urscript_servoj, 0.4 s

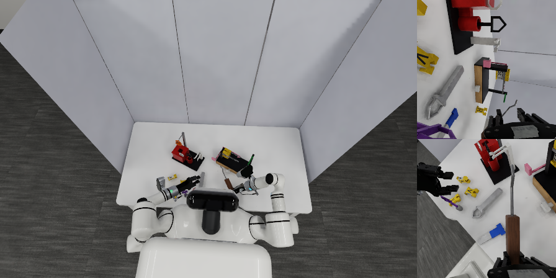R joints 9 116 -90 -90 50 89 -32, 263 -116 107, 5 53 -85, 67 -65 -37, 20. L joints 15 -121 88 73 -100 -67 14, 293 93 164, 57 -78 -27, 32 -10 94, 34. Camera -151 -2 1458, 48 3 -88, 7 -100 0
servoj([0.1516, 2.0265, -1.5695, -1.5731, 0.8812, 1.5557, -0.5662]) # right
rq_move(173) # right
servoj([0.2568, -2.1107, 1.5289, 1.2780, -1.7466, -1.1779, 0.2464]) # left
rq_move(112) # left

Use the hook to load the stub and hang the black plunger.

servoj([0.1540, 2.1549, -1.3956, -1.2701, 1.2006, 1.5024, -0.3250]) # right
rq_move(225) # right
servoj([0.1835, -2.0912, 1.5554, 0.9990, -2.0124, -1.2798, 0.3742]) # left
rq_move(114) # left
